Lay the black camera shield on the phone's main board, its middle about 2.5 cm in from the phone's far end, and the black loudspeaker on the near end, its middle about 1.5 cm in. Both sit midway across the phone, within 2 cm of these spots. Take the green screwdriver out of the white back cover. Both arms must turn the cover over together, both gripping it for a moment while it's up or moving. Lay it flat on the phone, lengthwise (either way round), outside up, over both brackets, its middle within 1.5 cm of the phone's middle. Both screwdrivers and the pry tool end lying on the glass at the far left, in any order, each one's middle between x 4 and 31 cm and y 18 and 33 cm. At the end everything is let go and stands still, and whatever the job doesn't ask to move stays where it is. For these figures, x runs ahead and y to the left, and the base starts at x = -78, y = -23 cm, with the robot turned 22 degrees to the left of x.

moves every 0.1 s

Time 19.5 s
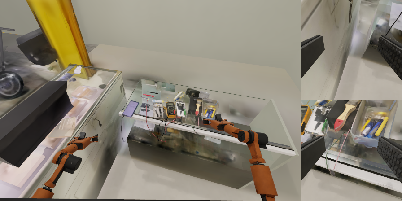C545 R597688391498564577600502502072e606650251 L406708372501568573600497501073e401653234 E500545

R497496493498495498460 L502498496498495498489
R497490487497491495460 L502495492495489496489
R493483476494482491464 L506491485491481492493
R489477466491475488483 L509488480489475489500
R489475464491474487500 L511488479488473489500
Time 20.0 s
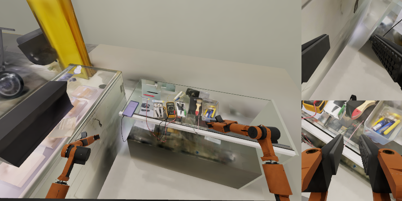C545 R591682378485574565593489534024e617647253 L411705365490579560593486533061e421652239 E500545

R488475463491473487500 L511488478488473489500e534493524
R488475463491473487500 L512487479488473489500e520493526
R488474464491473487500 L510488479488474490500
R487474464491473487500 L511487479488474489500
R487474463491473487500 L512487478488474489500e517487531
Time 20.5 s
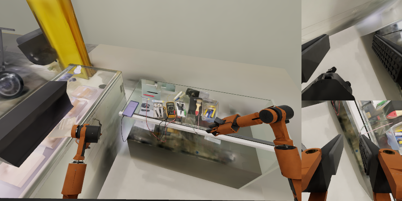C545 R582670357477589539558480579024e628638268 L418698352486593533560482578061e440646254 E500545

R487474463491473487500 L512487479488473489500e501491531
R487474464491473487500 L510488478487474490500
R486474464491473487500 L510487479488474490500
R486474464491473486500 L511487480488473489500e495492525
R486475464491473487500 L507490484491480492500e491495518
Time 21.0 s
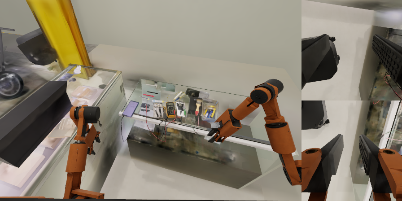C545 R575659338487598513510488599024e625628287 L426692342496600506516494599061e441640268 E500545

R485475464491473487500 L503493489494487495500
R490480474494480490500 L500497494497493497500
R493486483496487494500 L497499499e483506501
R498493492498494497500 L497500500e482507500
R500497499 L495501499
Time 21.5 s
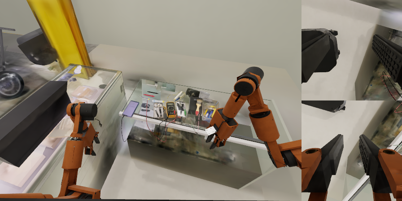C545 R569651326500600500476500597024e615622299 L427690339501600501505499600061e437641271 E500545

L496501500
R502499500 L497501500
R502499500
R502498500
hold
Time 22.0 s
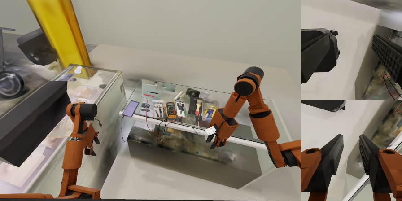C545 R569650326500600499476501597024e615621299 L427690339501600501504499600061e437641271 E500545

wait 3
B505499498
B510499496
B514498494
B518497493
B519496493
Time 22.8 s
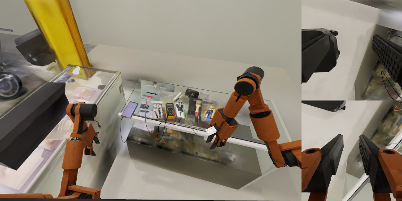C545 R567651328500600499476501597024e613622302 L424691342501600501505499600061e434641274 E500545

B519496493
B519496493
B519496492
B519496492
B519495492
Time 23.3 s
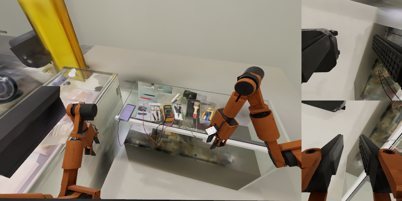C546 R566648327500600499476501597024e612619301 L423688341501600501504499600061e433638272 E500545

B520495492
B520495493
B520496492
B520496493
B519496492
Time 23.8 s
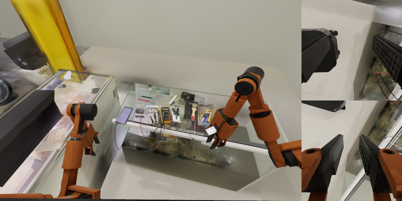C545 R567650329500600499476501597024e613621303 L424690342501600501504499600061e434641274 E500545

B519496492
B519495492
B519495492
B519495493
B519496493
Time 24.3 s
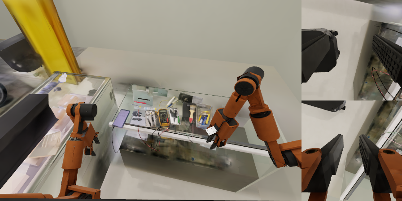C545 R568655327500600499476501597024e613626301 L425695341501600501504499600061e435645272 E500545

B520496492
B520496492
B520496492
B520495492
B519495493
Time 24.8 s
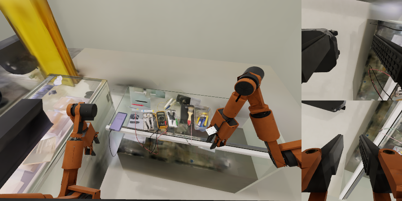C545 R566650329500600499476501597024e612621303 L423690342501600501504499600061e434640274 E500545

B519495493
B519496492
B519496492
B519496492
B520496492
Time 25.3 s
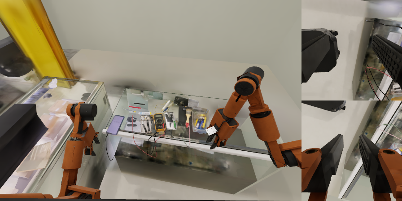C545 R568647329500600499476501597024e614618303 L425687342501600501504499600061e435638274 E500545

B520496493
B520496492
B520496492
B519496492
B519495492
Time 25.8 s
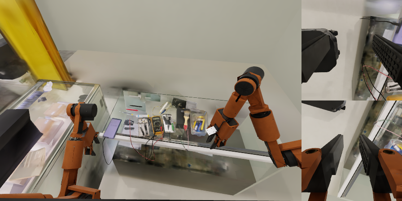C546 R567651328500600499476501597024e613622302 L424691342501600501505499600061e434641274 E500545

B519495492
B519495493
B520496493
B520496493
B520496492
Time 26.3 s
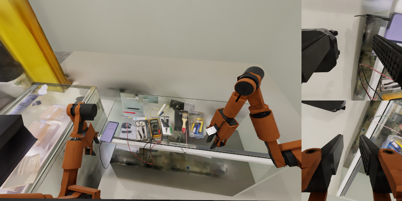C545 R568648329500600499476501597024e614619302 L425688342501600501504499600061e435638274 E500545

B519496492
B519496492
B519496492
B519496492
B520496492
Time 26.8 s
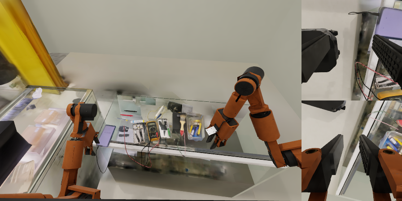C545 R569650328500600499477501597024e615621301 L426690342501600501505499600061e436640273 E500545

B520496492
B520495492
B520495493
B519495493
B519496493
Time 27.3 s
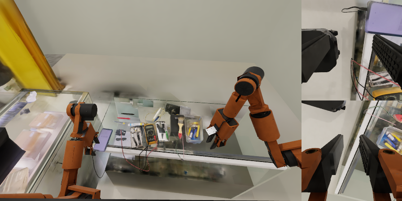C546 R570656327500600499476501597024e616627301 L427696341501600501504499600061e438646272 E500545

B519496492
B519496492
B520496492
B520496492
B520496492
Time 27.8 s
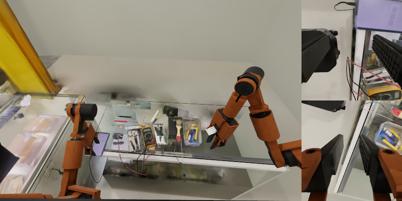C546 R571651329500600499475501597024e617622303 L428691340501600501503499600061e439642272 E500545

B520496492
B519496493
B519496493
B519496493
B519496492
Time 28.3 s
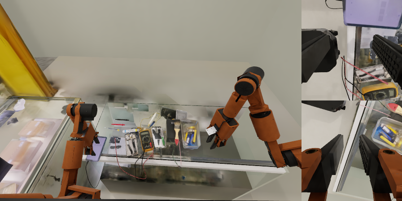C544 R568646332500600499477501597024e613617305 L425686346501600501505499600061e434637278 E500545

B520496492
B520496492
B520496492
B520495492
B520495492
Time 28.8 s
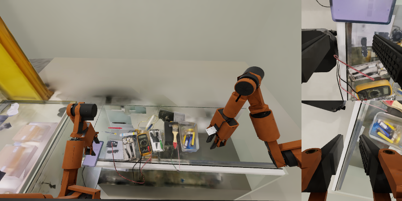C546 R568651329500600499476501597024e614622302 L425691343501600501505499600061e435641274 E500545

B519495492
B519496493
B519496493
B520496493
B520496492
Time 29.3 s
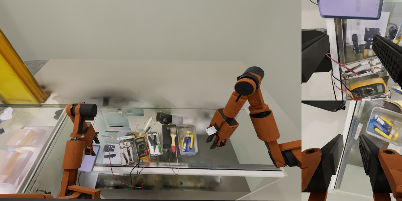C546 R570650327500600499476501597024e616621300 L427690340501600501504499600061e437640271 E500545

B520496492
B520496492
B519496492
B519496492
B519496492
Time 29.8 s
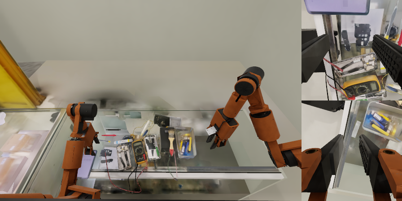C546 R572653331500600499476501597024e618624304 L429693344501600501505499600061e439643276 E500545

B520496493
B520496493
B520496492
B520496492
B520496492
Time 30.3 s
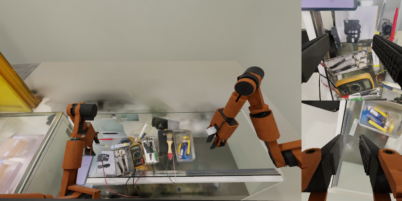C545 R567649329500600499476501597024e613620303 L424688342501600501504499600061e434639274 E500545

B519496492
B515497495
B510498497
B505498498
hold
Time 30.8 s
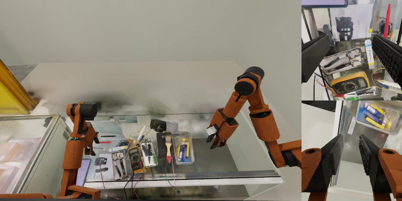C545 R567651326500600499476501597024e613622299 L424691340501600501505499600061e434642271 E500545

hold
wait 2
R500508500e500508499 L500507500e500507500
R500515500e500515499 L500514500e500514500
R500517500e501518500 L500517500e500518500
R500517500e501518500 L500517500e500518500
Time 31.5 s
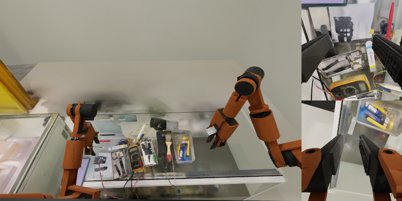C545 R566650329500600499477501597024e612621302 L423689344501600501506499600061e433640276 E500545

R500518500e500518499 L500518500e500518500
R500518500e501518499 L500518500e500518500
R500518500e501518499 L500518500e500518500
R500518500e500518499 L500518500e500518500
R500518500e500518500 L500517500e500518500
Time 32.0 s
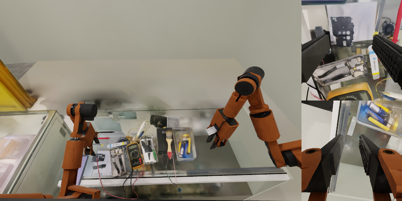C545 R567651326500600499476501597024e613622299 L424691338501600500504500600061e435642270 E500545

R500517500e500518500 L500517500e500518500
R500517500e500518500 L500518500e500518500
R500518500e501518499 L500518500e500518500
R500518500e501518499 L500518500e500517500
R499512500e500512499 L500511500e501511500
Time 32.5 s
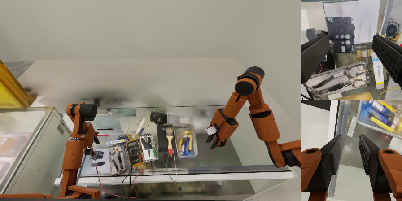C546 R569652325500600499476501597024e615622298 L426692338501600500505500600061e436642270 E500545

R500506500e500506500 L500505500e500506501
R500503500e501504500 L500503500e500504501
R500503500e500504501 L500503500e501505501
R500503500e500504502 L500503500e501505502
R500503500e501504502 L500503500e501506502
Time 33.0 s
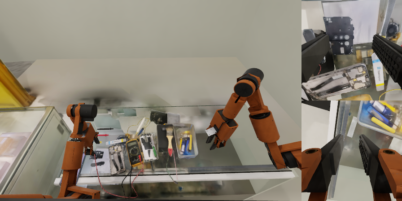C545 R566651330500600499475501597024e612622303 L423691342501600501503499600061e433640274 E500545

R500502500e500505503 L500503500e501507502
R500503500e500505501 L500503501e500505501
R500503500e501504500 L500502501e500504501
R500503500e501504501 L500503500e501504501
R500503500e500504501 L500503500e501505501
